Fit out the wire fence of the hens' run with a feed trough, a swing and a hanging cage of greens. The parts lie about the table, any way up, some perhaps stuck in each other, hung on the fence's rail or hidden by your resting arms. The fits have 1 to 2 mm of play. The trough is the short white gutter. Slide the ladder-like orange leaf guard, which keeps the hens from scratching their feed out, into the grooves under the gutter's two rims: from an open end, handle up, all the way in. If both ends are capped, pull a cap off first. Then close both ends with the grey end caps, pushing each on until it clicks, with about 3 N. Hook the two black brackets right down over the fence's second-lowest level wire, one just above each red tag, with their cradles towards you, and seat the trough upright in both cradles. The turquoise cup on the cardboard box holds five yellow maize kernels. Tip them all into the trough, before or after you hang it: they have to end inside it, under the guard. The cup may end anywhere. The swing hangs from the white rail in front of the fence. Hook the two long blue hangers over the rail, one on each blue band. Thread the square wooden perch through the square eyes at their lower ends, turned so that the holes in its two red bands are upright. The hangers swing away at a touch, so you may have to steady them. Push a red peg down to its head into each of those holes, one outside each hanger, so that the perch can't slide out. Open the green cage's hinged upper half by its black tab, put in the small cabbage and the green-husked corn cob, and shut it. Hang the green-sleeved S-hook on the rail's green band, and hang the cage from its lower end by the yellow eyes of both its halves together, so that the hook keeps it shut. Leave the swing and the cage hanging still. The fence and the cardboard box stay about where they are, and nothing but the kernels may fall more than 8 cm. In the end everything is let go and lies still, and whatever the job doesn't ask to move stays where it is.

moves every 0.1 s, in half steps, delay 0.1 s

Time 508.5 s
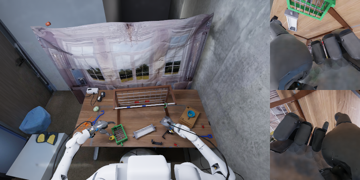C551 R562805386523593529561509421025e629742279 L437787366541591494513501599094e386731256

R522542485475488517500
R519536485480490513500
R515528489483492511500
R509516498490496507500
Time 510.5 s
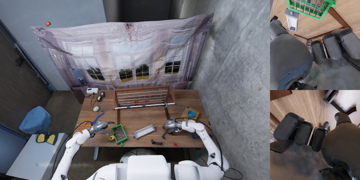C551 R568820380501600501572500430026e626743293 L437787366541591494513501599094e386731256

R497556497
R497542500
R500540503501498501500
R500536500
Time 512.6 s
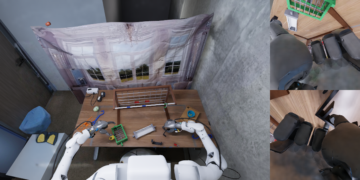C551 R568822380500600500573500431004e625745294 L437787366541591494513501599094e386731256

hold
hold
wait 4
R486492499497502500498 L527510488501510504494
R470486500494504500498 L555518480501520507494
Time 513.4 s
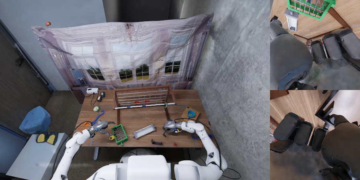C551 R567822379500600500572500431004e625745294 L438787366541591494514501599093e386731257

R462484497493502501498 L572518475501526507500
R456484497491502502498 L569518475502528509495
R456482500490504501498 L569518472504528510495e500512527
R459484500493502501498 L560514477504524510500e503520521
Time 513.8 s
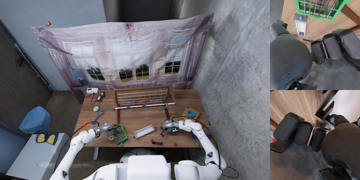C551 R560819379499600493570496429004e624746295 L450792360533594488530501595084e385730261

R456484500493502501498 L562510478507526510495
R450482499490504501498 L565512476508530512495
R460486498493502501498 L550508481505524509500
R456486500493502501498 L548508481507524510495e508526523
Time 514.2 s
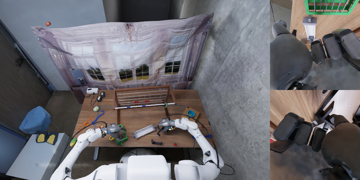C551 R552816378498599487568491427004e622748297 L461795355524596487547501588078e385732266

R448484499490506501498 L553514478511530515495e512538527
R435480497489506502498 L565508479514534515493
R436482496486504502498 L559506481515534516495
R436484499487504504498 L549506482515532519494
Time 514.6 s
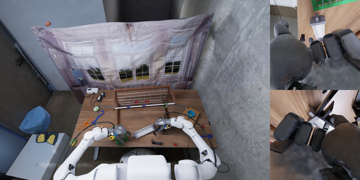C551 R542813377497598478565485425004e619751299 L471799351510599490564502577069e387736272

R436486502489506502498 L545506483516532520495e514532539
R435488497487506501498 L540504490518532519494e518536538
R434488496489504502498 L541500495519530515500
R435488497489504502498 L534498501522528518494
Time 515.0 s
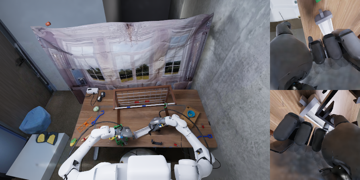C551 R530811377495595469561479424004e613755304 L478801347494600500579505562059e389741280

R435490497486506502498 L530498500520528519495
R435492497486506502498 L528494504520528519494
R435492497487504504498 L524494508523528519500
R436496499489504502498e472502531 L522490512525526518494
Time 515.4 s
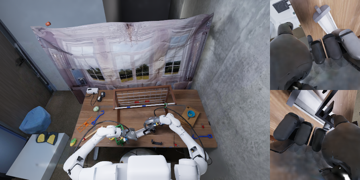C551 R517810376492591460558472424004e606759308 L483802348480597517588510547049e392745288

R438498500487506501498e472500534 L519488512523524519495
R438502497487506501498 L516486518526524519494
R436502496486504502498 L515484522526524519500
R443506498487504501498 L513482520525522518494
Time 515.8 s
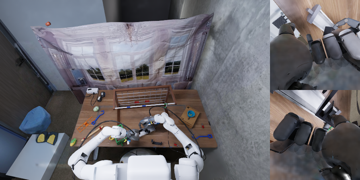C551 R505810375488587452555466424004e599760314 L485801351471588537593516534039e396747295

R452504501490504501498 L512480519522518515500
R462504500492504500498e483492523 L509484516518514511500
R479504501e499488520 L507490510511508506500
R484504501499500499498 L504492507508506506500
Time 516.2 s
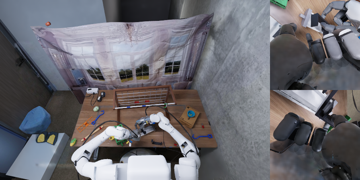C551 R496810375486583446553461425004e593761317 L486798354468579552594521526033e398749301

R484506501497502500498 L502490509510506505500
R480504499 L504490510510506505500
R482504501497502500498 L502490509508506506500
R483502502497502500498e492492515 L502492509508506506500
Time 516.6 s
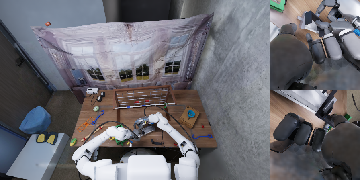C551 R493811374485582445552459425004e592761319 L487797356467575558594523524033e399749302

R486502502497500500498e496490517 L502492509508506503500
R487504501496500498498 L502492509507506505500
R490504501 L503494506506504503500
R493500501 L503496503
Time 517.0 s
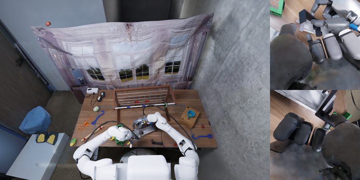C551 R490812375485580442552457426004e591760321 L487796357467571562594525522033e400749304

hold
hold
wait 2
L494516514
L488530525503500503500
